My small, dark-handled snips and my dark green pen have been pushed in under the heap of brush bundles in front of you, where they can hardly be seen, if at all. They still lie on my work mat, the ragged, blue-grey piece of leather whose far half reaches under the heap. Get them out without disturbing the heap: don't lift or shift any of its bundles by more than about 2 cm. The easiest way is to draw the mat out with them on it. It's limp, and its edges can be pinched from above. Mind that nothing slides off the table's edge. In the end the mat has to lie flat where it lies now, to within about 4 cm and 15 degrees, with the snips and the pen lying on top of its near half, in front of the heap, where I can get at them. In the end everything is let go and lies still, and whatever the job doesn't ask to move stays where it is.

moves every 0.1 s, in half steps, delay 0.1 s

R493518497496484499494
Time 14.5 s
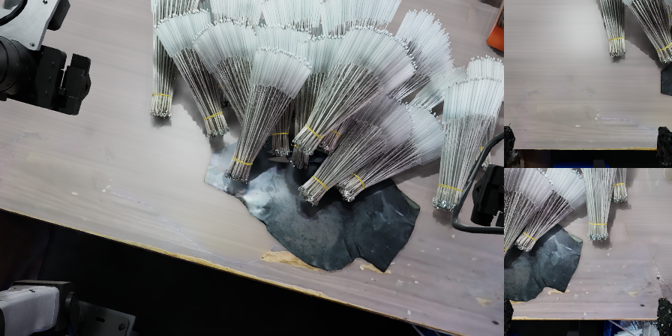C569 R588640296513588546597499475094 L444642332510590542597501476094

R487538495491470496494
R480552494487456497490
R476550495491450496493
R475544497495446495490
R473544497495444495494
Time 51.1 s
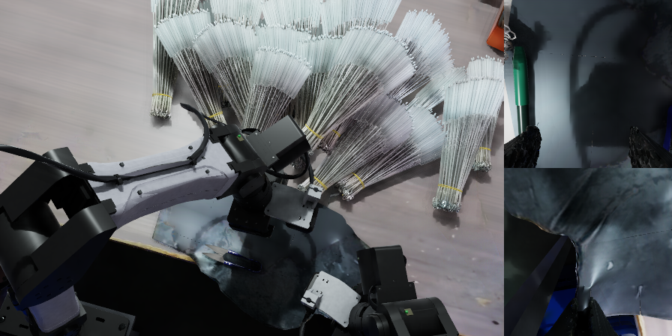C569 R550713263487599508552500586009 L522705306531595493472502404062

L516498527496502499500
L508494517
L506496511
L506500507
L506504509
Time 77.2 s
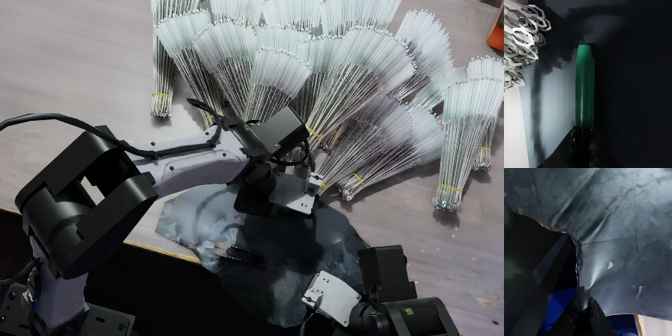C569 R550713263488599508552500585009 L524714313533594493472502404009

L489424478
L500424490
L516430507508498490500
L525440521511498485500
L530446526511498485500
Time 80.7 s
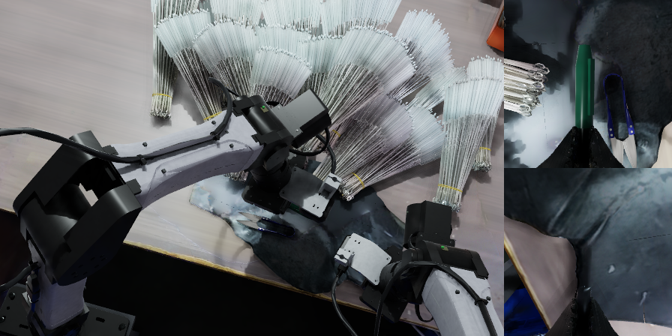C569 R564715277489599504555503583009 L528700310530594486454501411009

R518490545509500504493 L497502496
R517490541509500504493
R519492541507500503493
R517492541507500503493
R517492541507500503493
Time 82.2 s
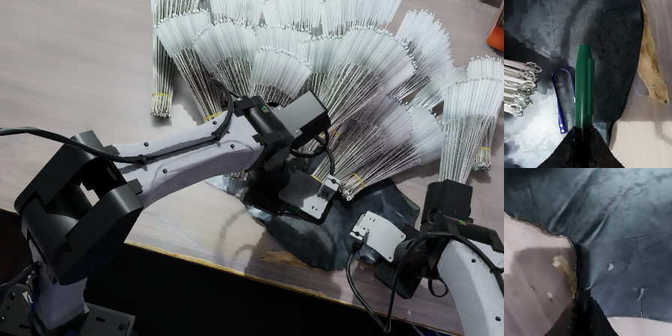C569 R569714286488599507556501583009 L527700309529595485454500411009

hold
hold
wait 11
R500506498
R500512498
R500510498500500500527
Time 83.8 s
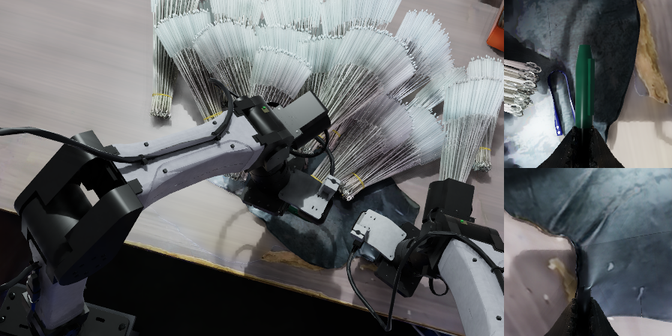C569 R569713287488599508556500583009 L527700309529595485454500411009

R500510498498500500527
R499508494498500500520
R498508492
R498506492
R498506492
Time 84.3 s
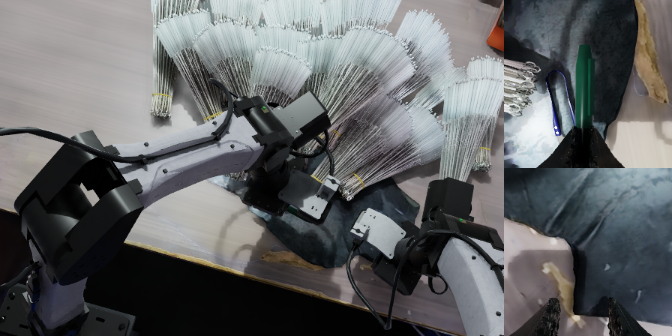C569 R569714288487599509556500583034 L527701309529595485454500411009

R500476490
R500448490
R512424479
R524408468
R521430461
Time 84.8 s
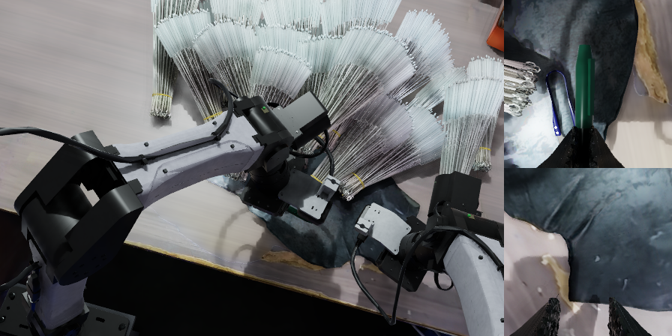C569 R571708289488599511556498583034 L527701309529595485454500411009

R523444444492498502500 L518508486
R529450433490496502500 L537516470
R533446434492496502500 L543522462
R538442435494494501500 L544528468
R539444431494492501500 L541530479
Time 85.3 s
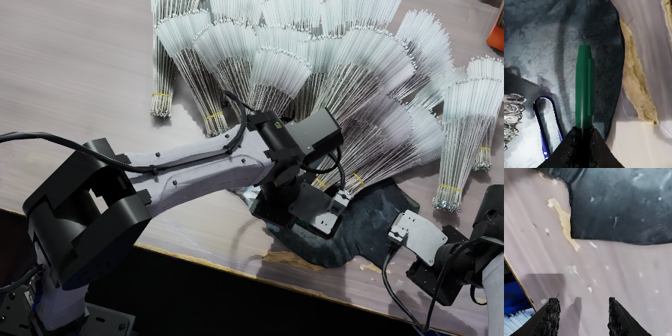C569 R579698283489599511559498581034 L532702303528594483451499413009

R543446424493492504500 L540528484502494500500
R524458440495490503500 L531520494504494499500
R519460443495488503500 L526518499504494499500
R517462443495488503500 L523518503504494499500
R521458445495492503500 L521520504504494501500
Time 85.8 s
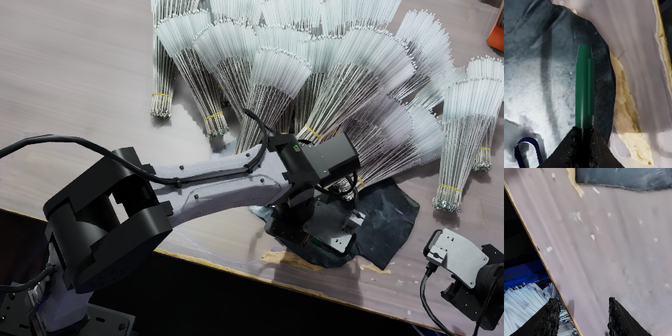C569 R590692274489599510559498581034 L537706298528594482451498413009

R520460449496492503500 L521520504504496501500
R507466456495490503500 L520516506506496501500
R496476462493492506500 L517510511506496499500
R488482472493492506500 L515512513508496498500
R483488477493494506500 L515518513508496498500
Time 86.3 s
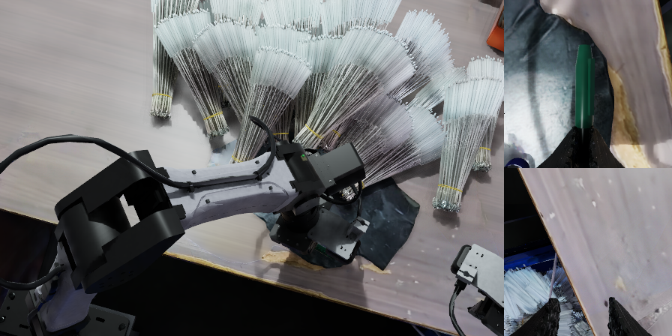C569 R596687268490599512558497582034 L539709296528594481452497413009

R483490479493496506500 L515524511506496501500
R484490481493498506500 L510526508506496501500
R484490481493500504500 L504526509505496503500
R487490484495500503500 L502524512506496501500
R491494488 L505526513506496501500
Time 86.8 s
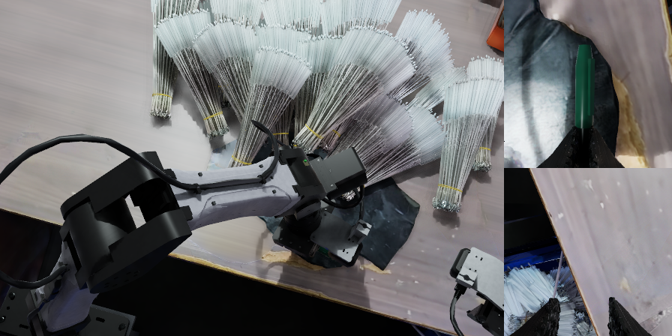C569 R595686267487599510556499583034 L541711295529594482452498412009

R496494491 L503524514504496501500
R499496494 L503518514505496503500
R502496498 L503514514505496503500
R504498499 L503510514506496501500
R504500499 L503508514506496501500
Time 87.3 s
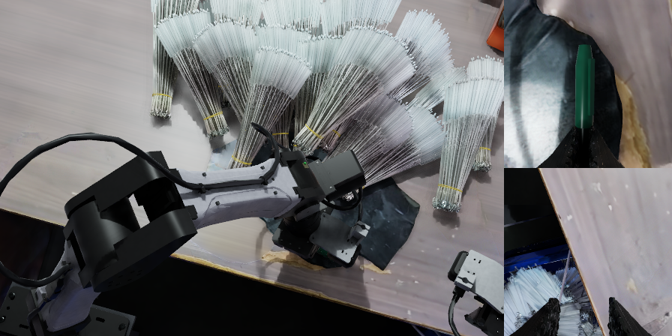C569 R593685266486599509556501583034 L541713295529594482452498412009

L503508514506496501500
L502508512
L500508508
L501504506
L501502504
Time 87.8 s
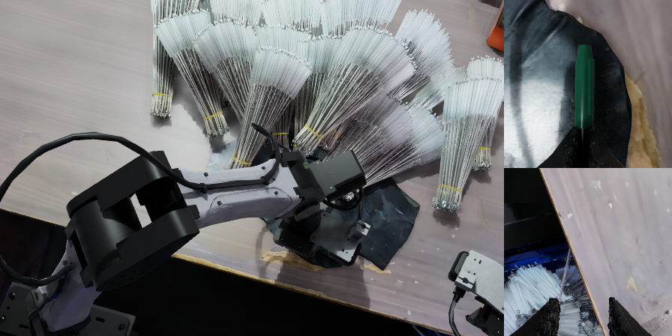C569 R594685266487599508556501583034 L541714297529595484453499412009

hold
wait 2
L500502502500500502522
L498502502500500502522
L500500502500500500514
hold
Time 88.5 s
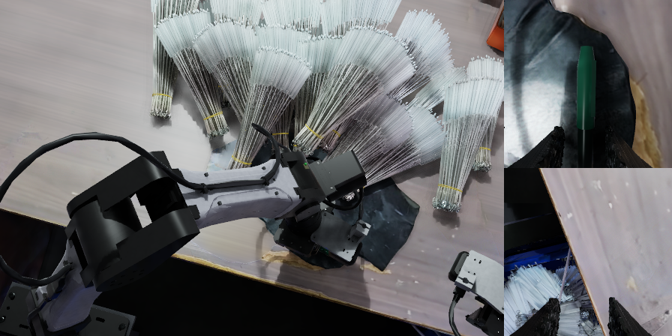C569 R594685266487599508556501583034 L541714297529595485453500412029

hold
hold
L498474500
L496448501
L485420505
L473396508
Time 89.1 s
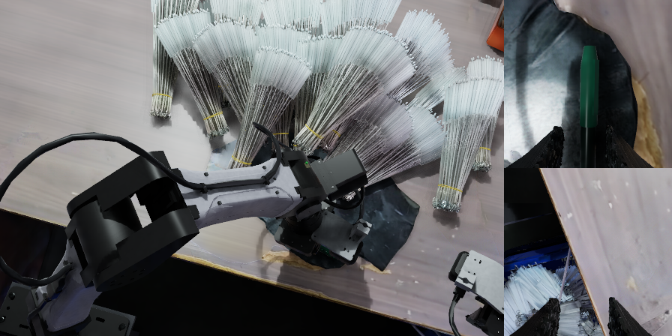C569 R594685266487599508556501583034 L541713297528595485453500412030

L449376513
L435356522
L421346524500504492500
L411348523501506494500
L401354516497508495500
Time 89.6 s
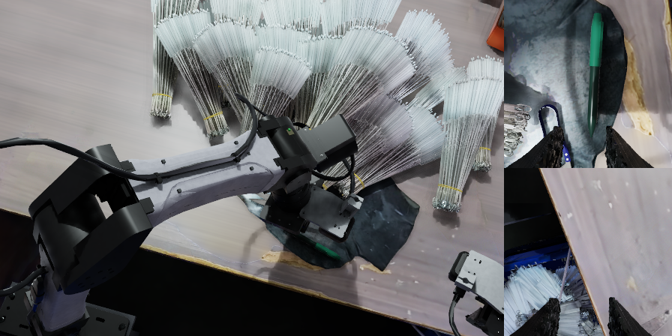C569 R594685266487599508556501583034 L532697304527595487456501410030

L396358511495508497500
L423392493495510495500
L452422477493510495500
L476450464491512496500
L489458466493510493500
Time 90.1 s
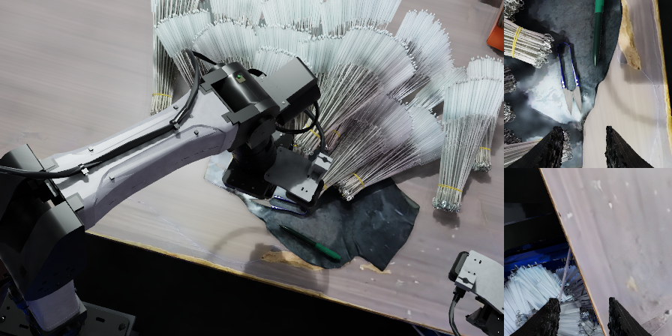C569 R594685266487599508556501583034 L519682311526596489457501410030

L496458470494508491500
L499460474494508489500
L499460478496506489500
L501466484498504490500
L500480490
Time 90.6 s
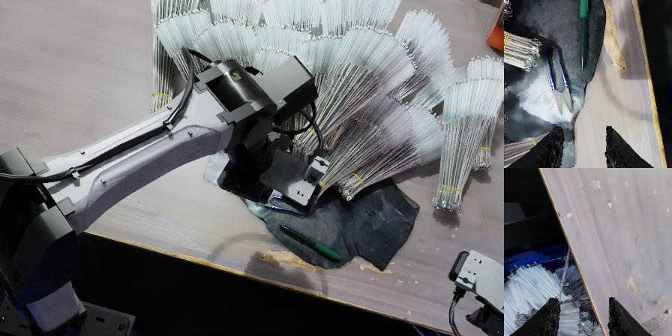C569 R594685266487599508556500583034 L518678308527595485454500411030

L501496496
L502506500
L502506502
L502506502
L500506502
L501506504
L501506504
L501506504
L501506504
L501506504
L501506504
L501506504
L501506504
L500506502
L500504502
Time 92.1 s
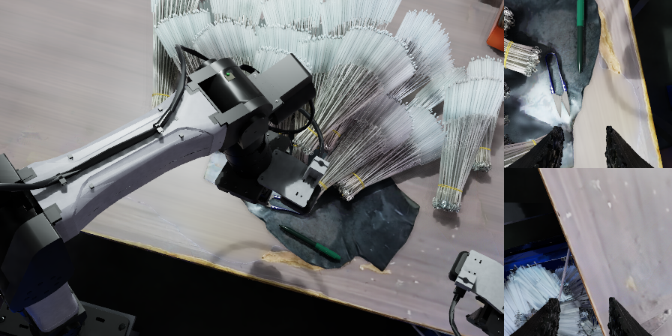C569 R594685266487599508556500583034 L518676306529594484453500412030

L500504502
hold
hold
hold
hold
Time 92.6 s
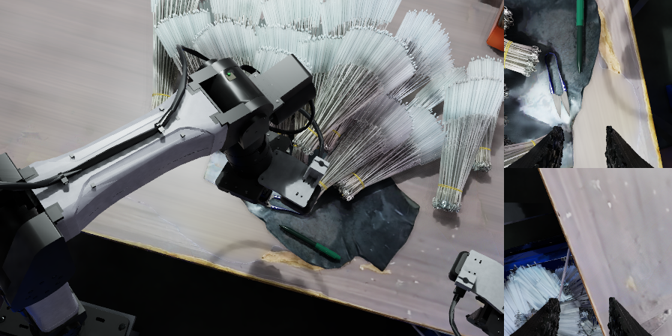C569 R594685266487599508556500583034 L518676306529594484453500412030

done
